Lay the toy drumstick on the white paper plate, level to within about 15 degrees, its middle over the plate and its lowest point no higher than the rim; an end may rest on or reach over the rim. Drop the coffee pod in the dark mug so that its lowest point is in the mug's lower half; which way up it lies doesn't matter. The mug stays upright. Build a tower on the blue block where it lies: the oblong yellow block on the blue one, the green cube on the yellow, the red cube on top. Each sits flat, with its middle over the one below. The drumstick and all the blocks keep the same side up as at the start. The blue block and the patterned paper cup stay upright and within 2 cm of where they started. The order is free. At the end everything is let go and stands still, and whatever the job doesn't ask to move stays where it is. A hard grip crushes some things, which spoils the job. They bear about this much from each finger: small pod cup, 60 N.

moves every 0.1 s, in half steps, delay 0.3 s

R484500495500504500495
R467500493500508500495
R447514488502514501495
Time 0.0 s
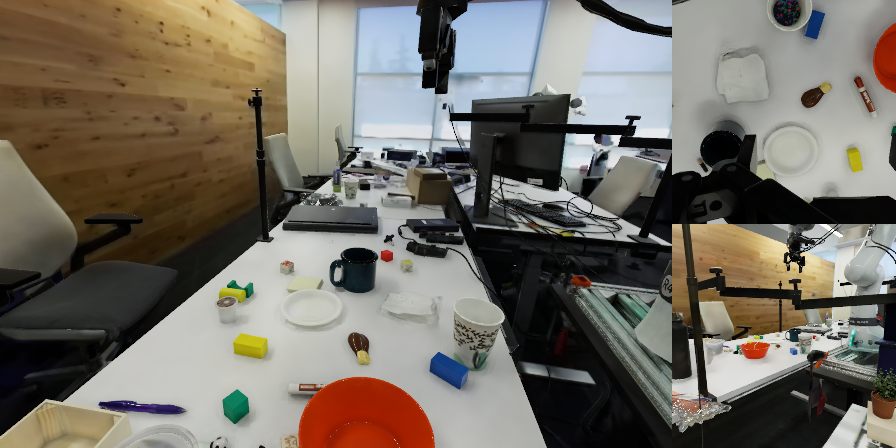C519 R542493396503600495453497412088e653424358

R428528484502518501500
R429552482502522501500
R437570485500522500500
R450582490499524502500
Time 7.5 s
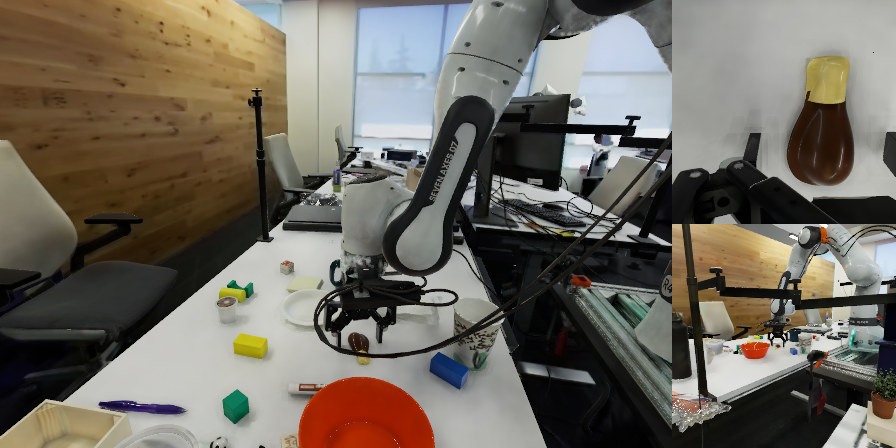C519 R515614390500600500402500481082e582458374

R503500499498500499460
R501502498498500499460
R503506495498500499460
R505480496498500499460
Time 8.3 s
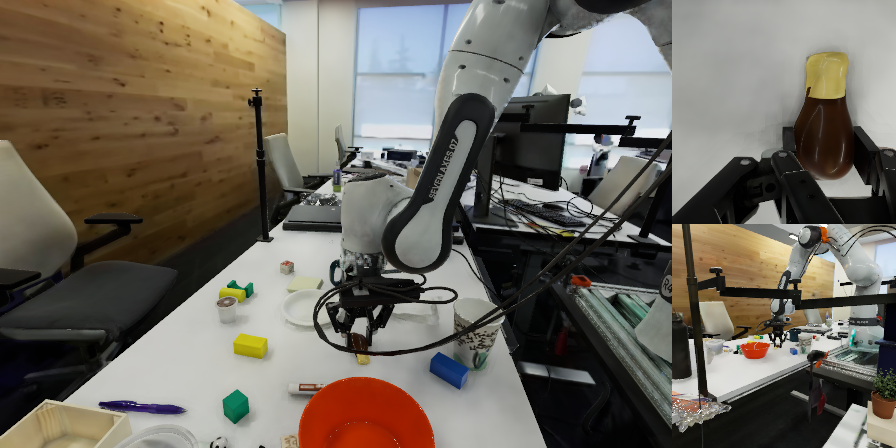C519 R514613390500600500402500482041e583457374

R479388541
R472412553
R468434560
R461458563
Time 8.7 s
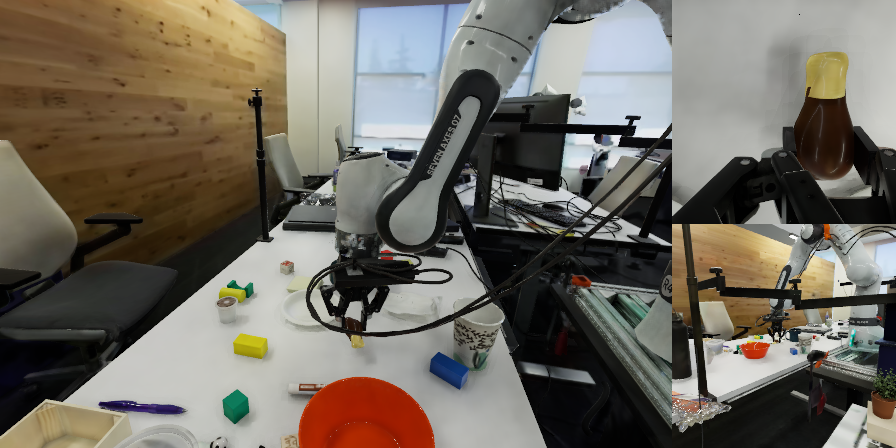C519 R511603393499600501402499482041e587453374

R456474565498496496490
R450490563498496496490
R444504565496496495490
R443522564496498495490
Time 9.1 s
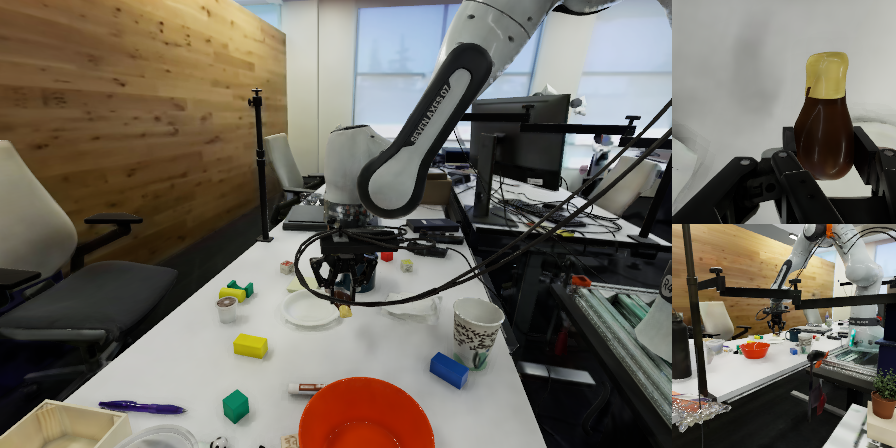C519 R505593402499600501401499483041e589450376

R443532564496498495490
R445544560
R447552557495498497490
R460540537495496497490
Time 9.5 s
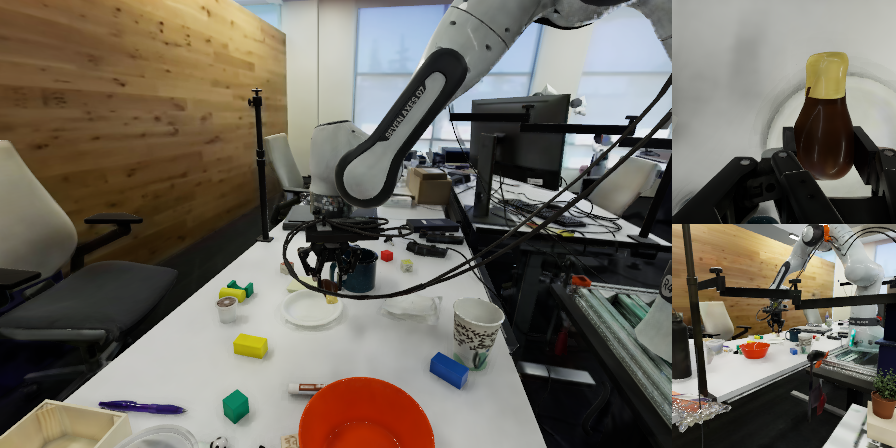C519 R498593411500600502402500483041e586455380

R465540533495496497490
R469536526
R470534524
R477524519
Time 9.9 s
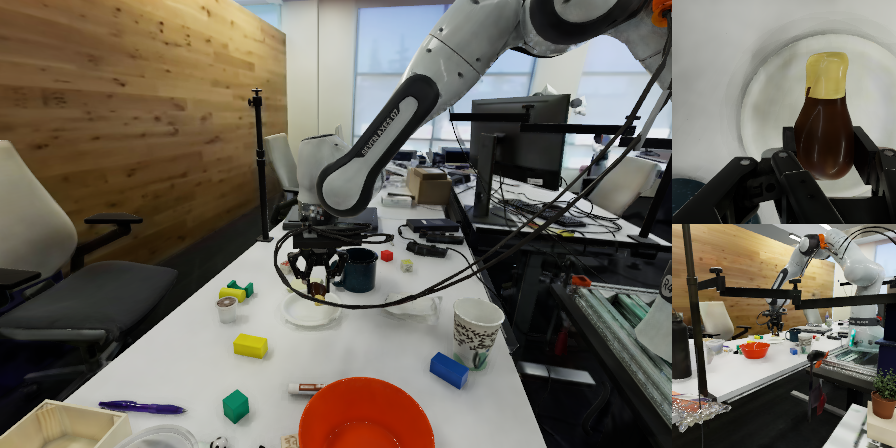C519 R492600419500600502402500483041e581464384

R483524513
R489522507
R494520503
R496518502
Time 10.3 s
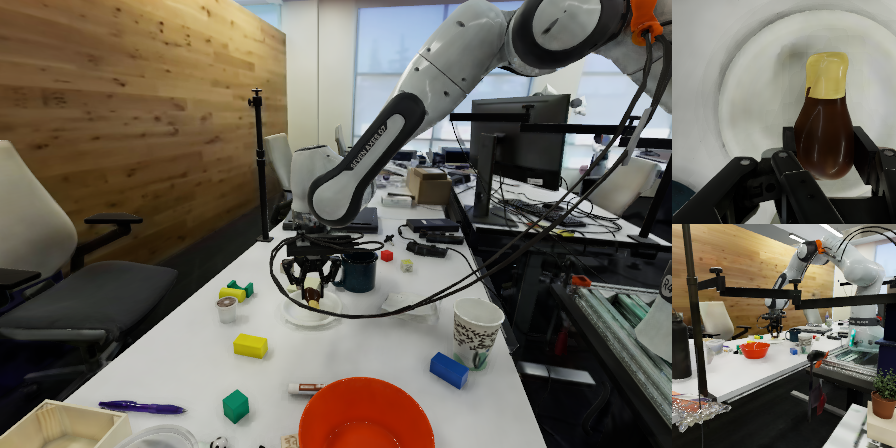C519 R488605422500600502402501482041e578470386

R496516502
R496514502
R496514502
R496510502
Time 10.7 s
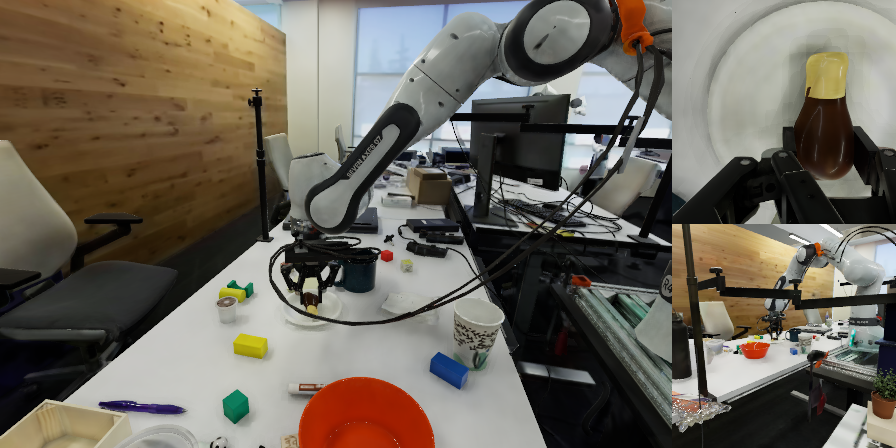C519 R487609423501600502402501482041e576475386

R496506502
R495500504
R496496502
R496494502
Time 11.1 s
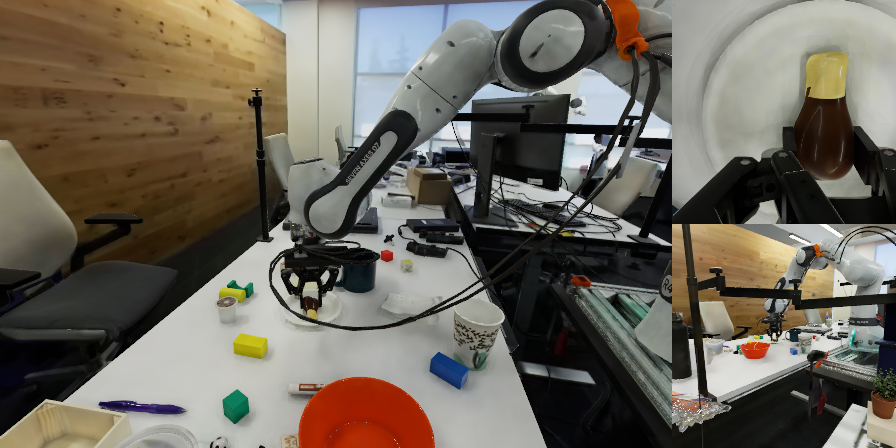C519 R487612423501600501402502482041e576477387

R499494502
R499496502
hold
hold
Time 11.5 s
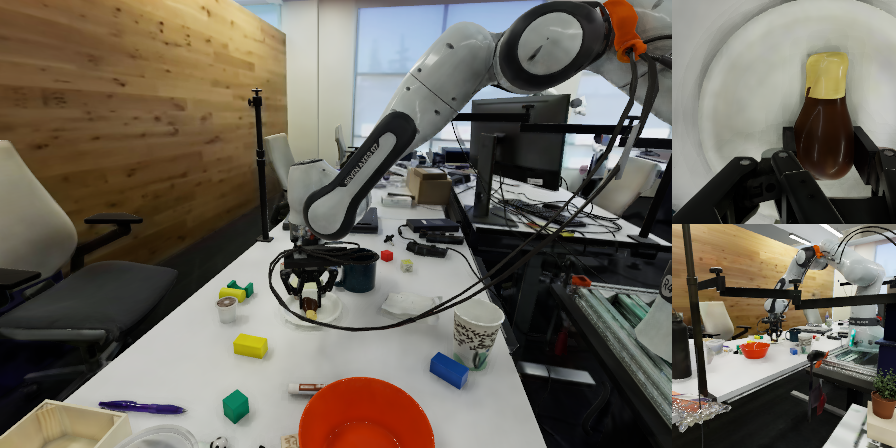C519 R487612423501600501402501482041e575477387

hold
hold
hold
hold
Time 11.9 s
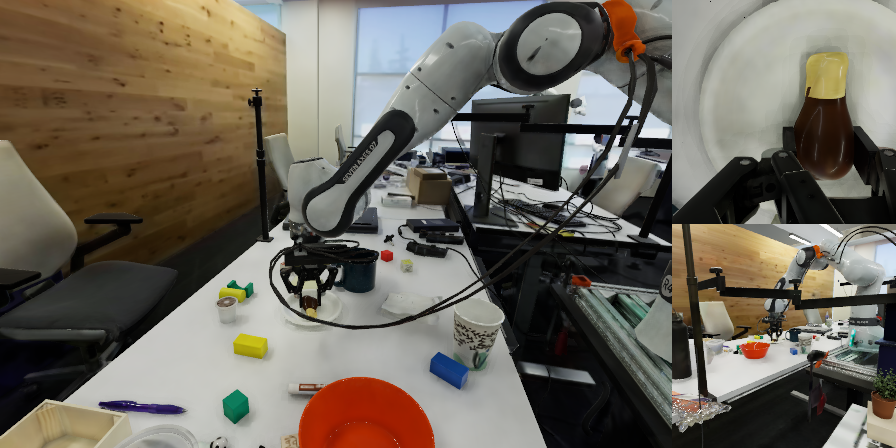C519 R487612424501600500402501481041e575477387

hold
hold
hold
hold
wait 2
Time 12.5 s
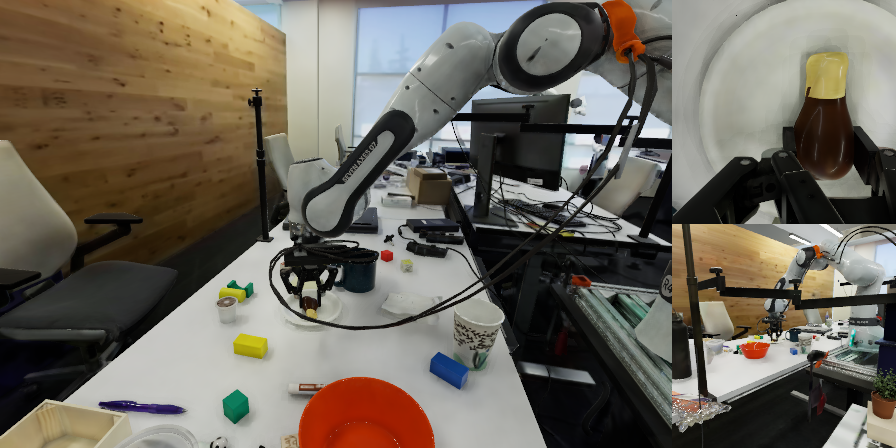C519 R487612424501600500402501481041e575477387

R500500500501502503526
R500500500501502503526
R500500500501502503526
R500500500501502503518
R500478500501502503508
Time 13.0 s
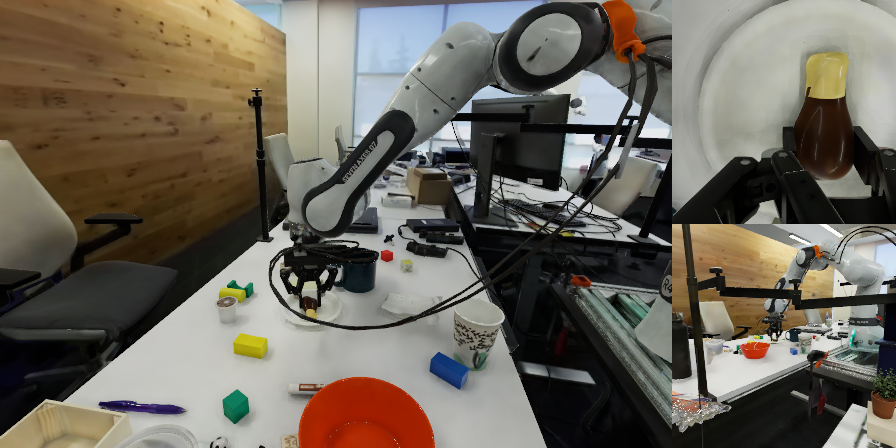C519 R487612423501600499402501481044e575477387

R500458500
R489426496505492503500
R480398491510482503500
R468400484515472502512
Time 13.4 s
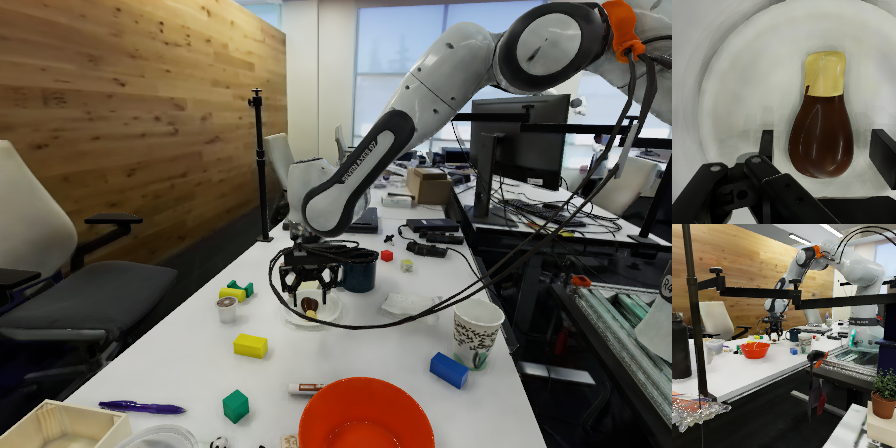C519 R487611424501600499402501481066e576477387

R463412476519468499512
R454436471521466500509
R447458472522466499500
R437474478522464501500
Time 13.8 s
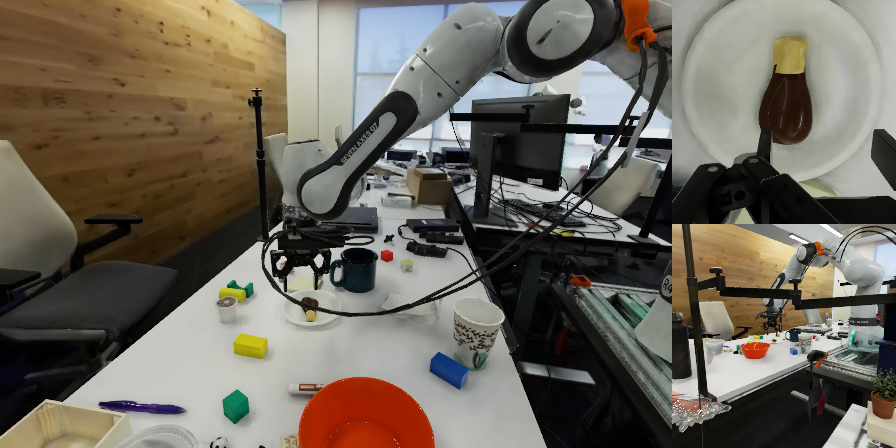C519 R480600423496600503403497475073e577473385

R430484485522464501500
R421494489524464502500
R414502492523466504500
R411508490525466505500
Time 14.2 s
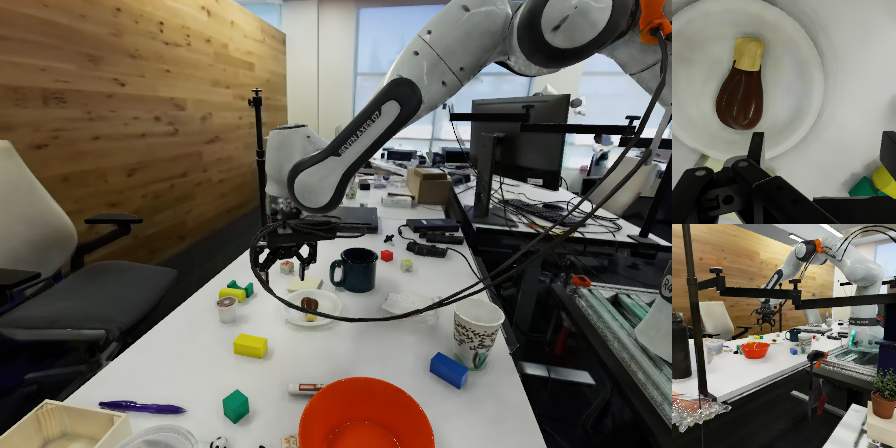C519 R472594417493599508408497461078e576471382

R408510491524464507500
R410512492523466508500
R416512493523470508500
R426512497520474509500
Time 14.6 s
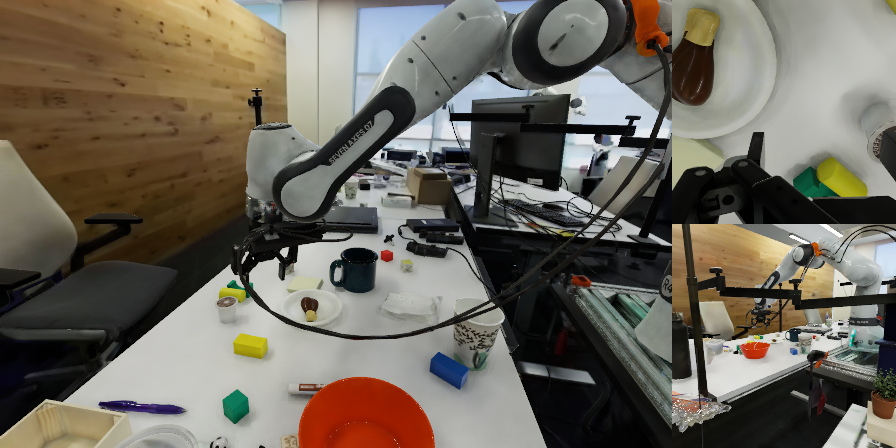C519 R460592413488598514416497446078e573477378

R443508502517480507500
R450506503515482506500
R456504505515484506500
R458504501513486505500
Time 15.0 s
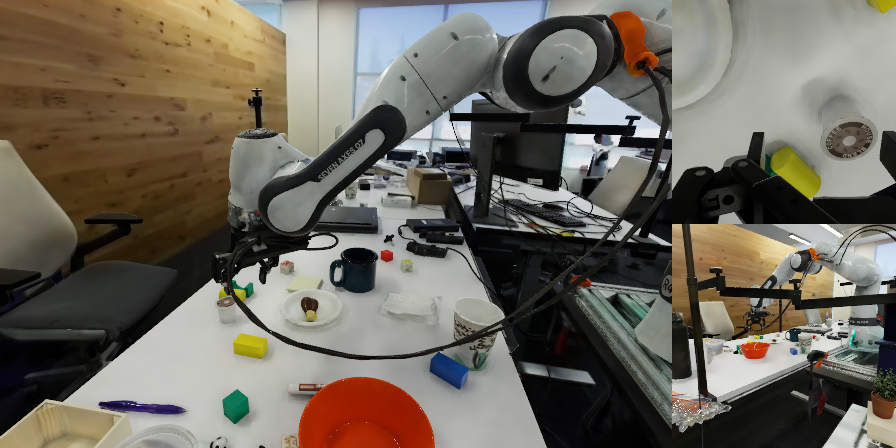C519 R451594410482597518424498436078e570484377

R462504499513488505500
R463504497513488505500
R464504498514488504500
R466504499512488503500
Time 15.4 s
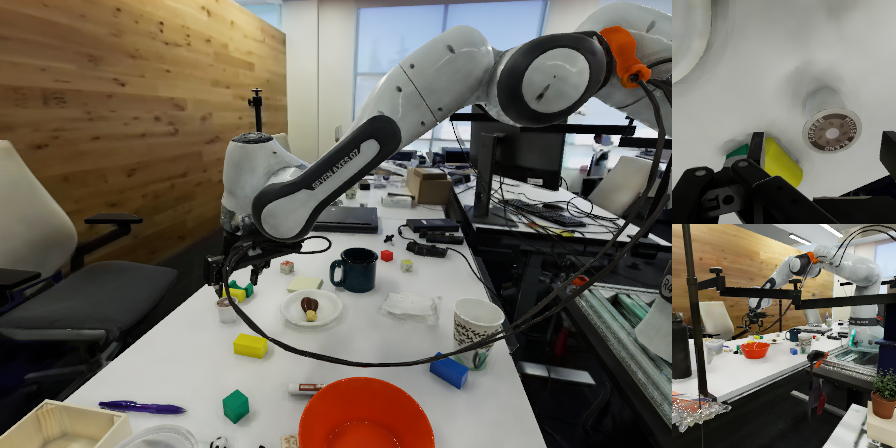C519 R447595410480596519427498432078e569489376

R470502499512488503500
R477502500511490502500
R484500500511492502500
R488500500510494499500
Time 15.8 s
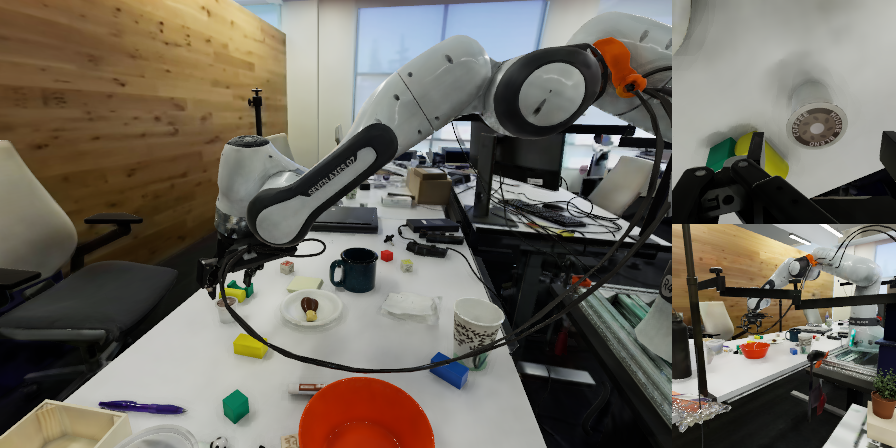C519 R443595409477595520429497430078e568493376

R490498501510494499500
R491498499510494499500
R493500500510494499500
R496500500508496498500
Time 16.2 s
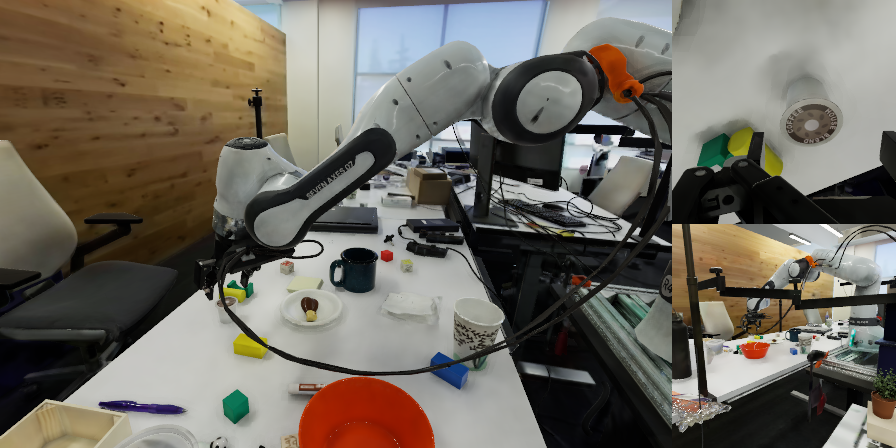C519 R441596409476595520430497429078e568495376

R497500501505498499500
hold
R502500504
R502500504
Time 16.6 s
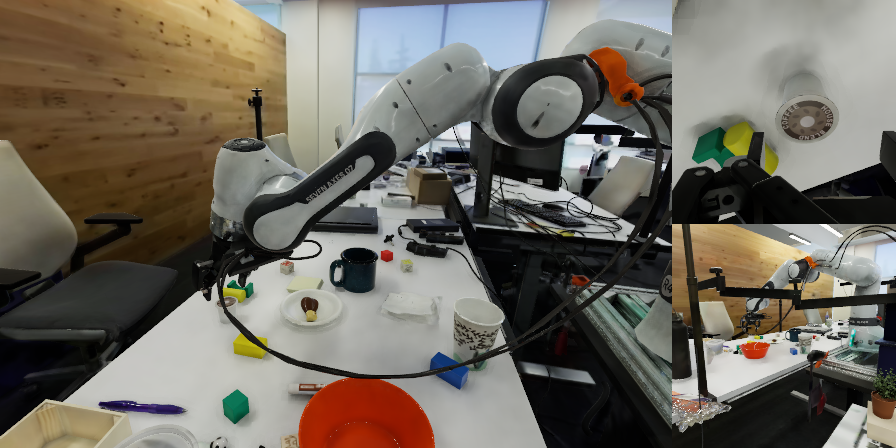C519 R440596409475594522432499427078e568496375

hold
hold
hold
hold
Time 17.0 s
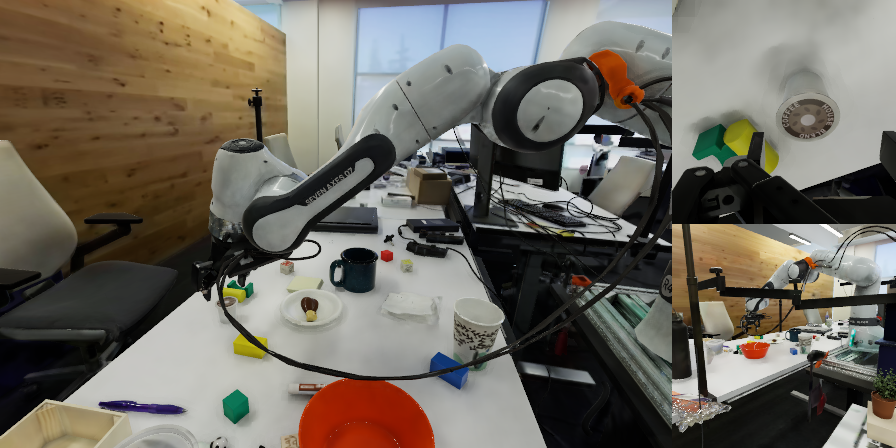C519 R440596409476594523432501427078e567496375

R499504509
R497508517
R496524519
R495534516
R497540510
R495532504
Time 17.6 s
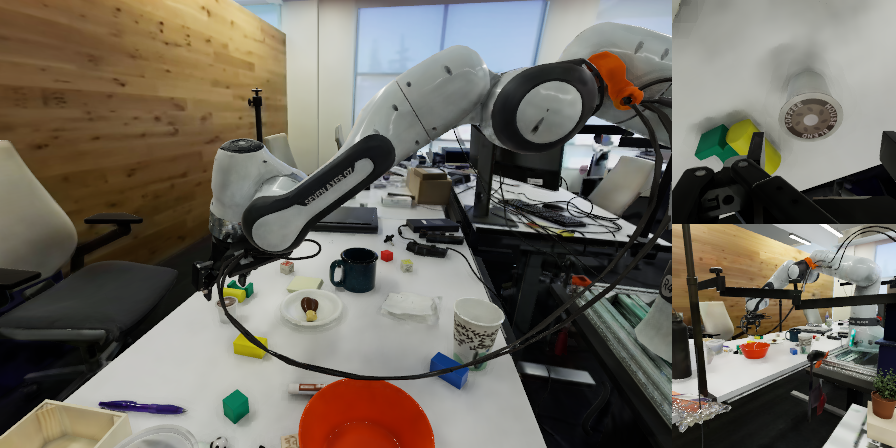C519 R440596410476594524432501427078e567497375

R494524503
R491518504
R493516505
R494518503
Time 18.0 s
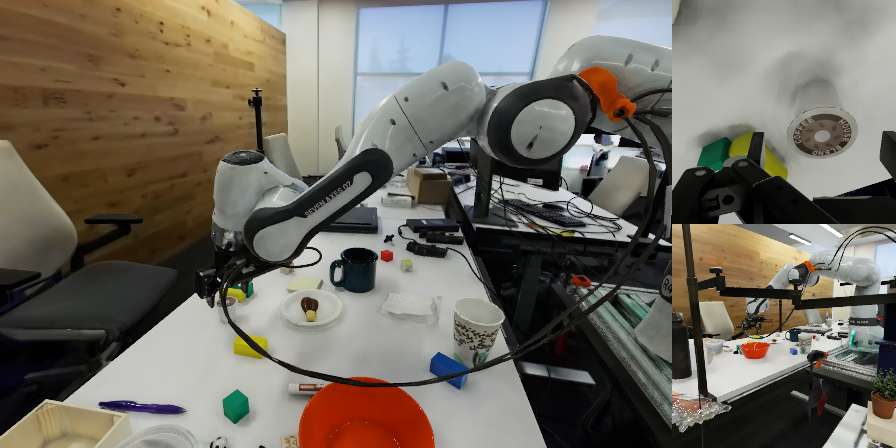C519 R441601411477594524431501427078e567502375

R495520504
R495520504
R495514504
R497508505
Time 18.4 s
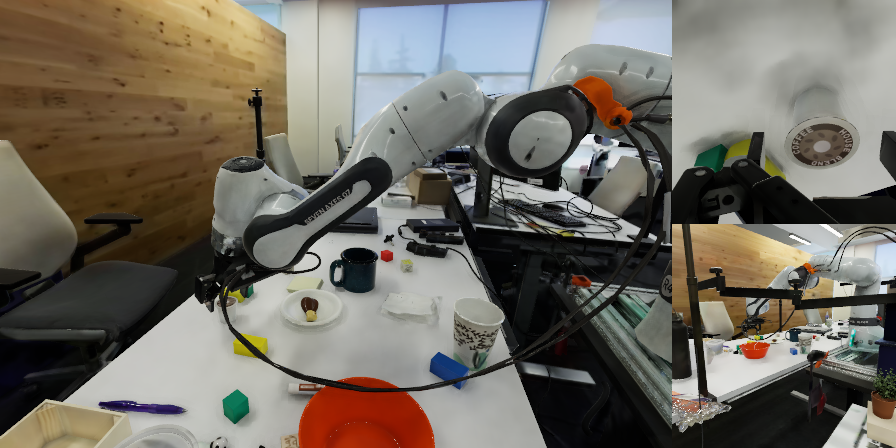C519 R440604411477594524432501427078e567505375

R497502505
R497500505
R497498505
R497500505
